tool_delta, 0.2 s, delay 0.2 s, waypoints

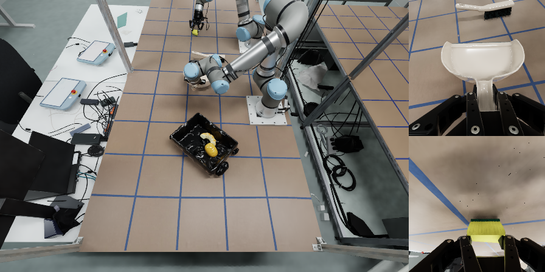R -54 978 1639, -18 71 -68, 97 0 -26, 48. L -27 865 884, 6 83 55, 99 4 -17, 30. Camera 999, 3 87 48, 100 -3 0

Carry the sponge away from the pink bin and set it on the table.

R500500500499500499460 L580565588500507495470
